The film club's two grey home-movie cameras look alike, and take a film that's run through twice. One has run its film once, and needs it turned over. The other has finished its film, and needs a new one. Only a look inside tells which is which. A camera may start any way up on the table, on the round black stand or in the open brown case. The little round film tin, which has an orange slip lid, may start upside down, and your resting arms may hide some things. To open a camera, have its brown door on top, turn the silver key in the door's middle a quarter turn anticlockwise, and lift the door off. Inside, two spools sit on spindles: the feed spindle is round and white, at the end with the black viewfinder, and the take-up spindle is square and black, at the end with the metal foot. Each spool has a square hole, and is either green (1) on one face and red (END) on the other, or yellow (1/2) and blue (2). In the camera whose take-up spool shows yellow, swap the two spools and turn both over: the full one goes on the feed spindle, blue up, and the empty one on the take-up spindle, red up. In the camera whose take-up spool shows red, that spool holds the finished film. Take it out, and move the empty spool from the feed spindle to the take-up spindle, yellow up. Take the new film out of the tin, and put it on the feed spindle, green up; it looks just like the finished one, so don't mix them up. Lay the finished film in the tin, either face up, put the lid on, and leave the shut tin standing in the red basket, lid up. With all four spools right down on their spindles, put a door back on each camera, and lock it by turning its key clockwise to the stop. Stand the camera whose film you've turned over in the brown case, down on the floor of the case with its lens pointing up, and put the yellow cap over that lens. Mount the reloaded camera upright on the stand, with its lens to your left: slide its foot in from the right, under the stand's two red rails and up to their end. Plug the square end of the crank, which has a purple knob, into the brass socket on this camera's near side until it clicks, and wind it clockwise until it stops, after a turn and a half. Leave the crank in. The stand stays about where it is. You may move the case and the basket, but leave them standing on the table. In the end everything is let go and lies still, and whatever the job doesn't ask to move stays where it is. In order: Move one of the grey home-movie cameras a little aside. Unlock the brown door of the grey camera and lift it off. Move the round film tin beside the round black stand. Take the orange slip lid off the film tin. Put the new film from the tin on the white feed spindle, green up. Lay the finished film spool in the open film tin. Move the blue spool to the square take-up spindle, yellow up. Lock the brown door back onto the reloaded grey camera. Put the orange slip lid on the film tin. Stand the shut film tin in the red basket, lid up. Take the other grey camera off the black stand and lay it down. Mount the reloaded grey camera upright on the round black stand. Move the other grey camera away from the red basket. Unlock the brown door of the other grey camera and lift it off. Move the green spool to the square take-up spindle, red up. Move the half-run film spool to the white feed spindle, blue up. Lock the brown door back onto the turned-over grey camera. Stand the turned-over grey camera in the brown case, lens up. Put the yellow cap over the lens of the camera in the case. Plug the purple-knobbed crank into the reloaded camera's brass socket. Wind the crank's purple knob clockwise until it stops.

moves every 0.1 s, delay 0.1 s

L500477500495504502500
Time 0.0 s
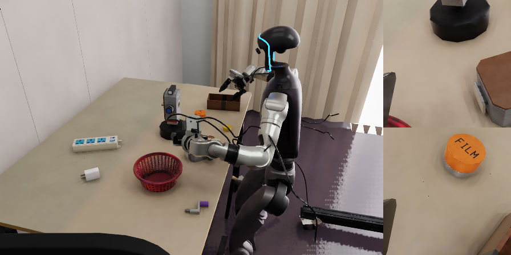C532 R539671592426555462445484582082e611650582 L493661490473532591596519522082e549652446

L501453500489509503500
L503445502486513504500
L505455504485513503500
L507482506485513502500
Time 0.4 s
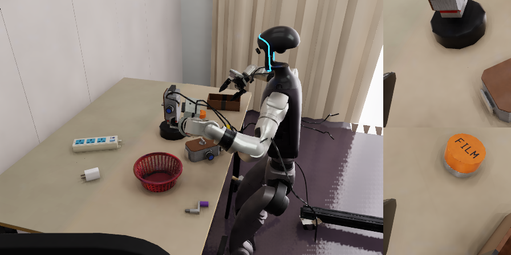C532 R539671592426555462445484582082e611650582 L493644491482544588596529505082e544643445

L508499507483513502500
L508512509482514503500e493480502
L507513509481514505500e493479502
L508514509481515504500
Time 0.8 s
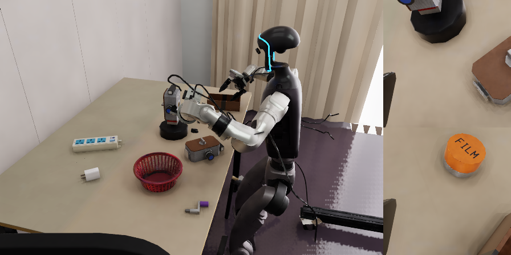C532 R539671592426555462445484582082e611650582 L496644494493562579593533483082e539635446

L508514511482515504500
L508514509481514505500
L508515509481514504500
L507514509481514505500e490487509
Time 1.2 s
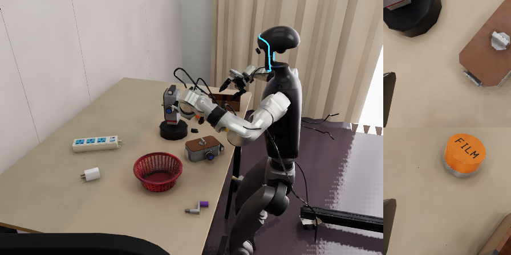C532 R539671592426555462445484582082e611650582 L499647498503576565585532459082e535631449

L506513509481514505500e490485510
L507515507480514505500
L508515509481514504500
L507514508481514505500
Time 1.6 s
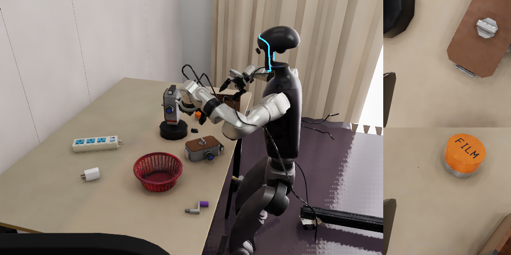C532 R539671592426555462445484582082e611650582 L502651502507589546573526437082e531627453

L505511508481513506500
L505513508481513506500
L505514508481514505500
L504527505482513504500
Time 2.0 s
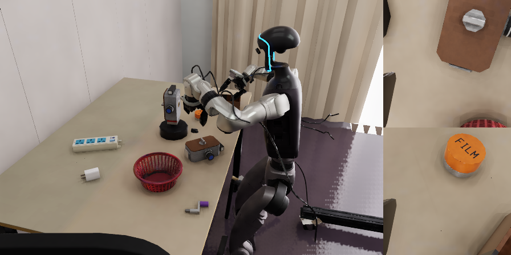C532 R539671592426555462445484582082e611650582 L504655506506597525559516421082e527625458

L502534502483512504500
L500530501488508504500
L498524500492506504500e497496506
L497521499494504504500e499493504
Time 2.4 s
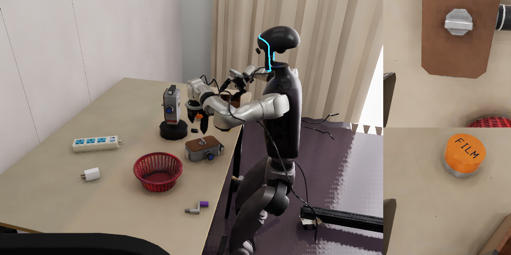C532 R539671592426555462445484582082e611650582 L505665506504600508548505413082e525625462

L498521498494503502500
L499518500496503501500
L497513501497503502500
L497510500498502502500
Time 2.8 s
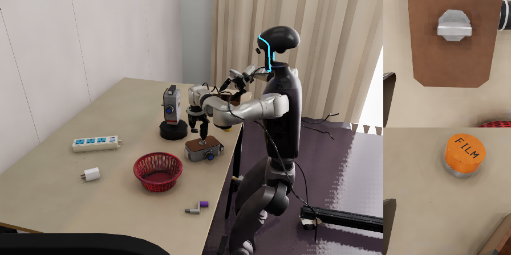C532 R539671592426555462445484582082e611650582 L506672506504600502544501410082e525624464

L497508501498501502500e499494504
L497507501498501502500e499492504
L498507500498501502500
L499509500498501501500
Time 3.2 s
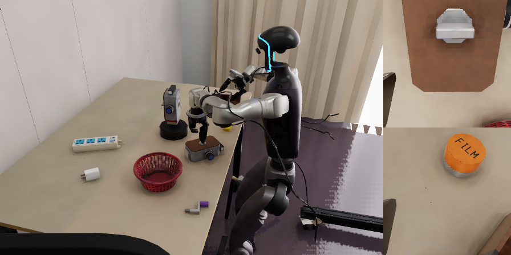C532 R539671592426555462445484582082e611650582 L506676506502600499542499409082e524624465

L497504502
L497502501
L496499501
L497499501
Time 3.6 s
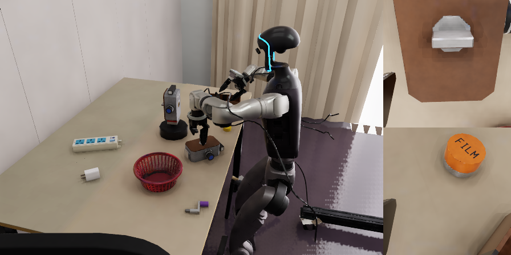C532 R539671592426555462445484582082e611650582 L506677506502600499541498409082e524624465

L496498501
L497498501
L497498501
L498498501
L498498501
hold
